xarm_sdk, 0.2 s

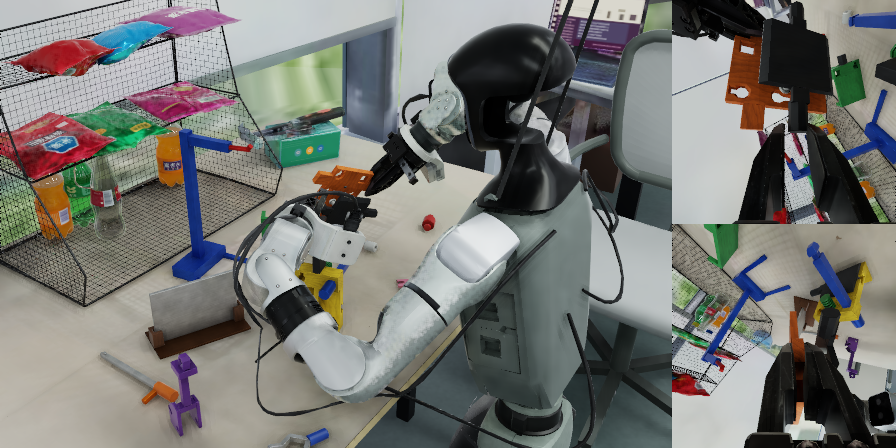R 252 -56 210, 59 38 -72, -78 50 -38, 8. L 279 57 215, 41 -90 -18, 23 29 -93, 14. Camera -261 819 710, 48 -73 -49, -84 -55 0
right.set_servo_cartesian([252.4, -55.9, 210.3, -152.1, 36.0, -105.3])
right.set_gripper_position(83)
left.set_servo_cartesian([279.0, 57.5, 214.5, -101.2, 19.0, -159.4])
left.set_gripper_position(149)

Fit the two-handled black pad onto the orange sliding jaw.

right.set_servo_cartesian([252.5, -56.0, 210.1, -152.1, 36.0, -105.4])
right.set_gripper_position(0)
left.set_servo_cartesian([281.8, 52.9, 218.4, -100.8, 19.3, -159.8])
left.set_gripper_position(0)
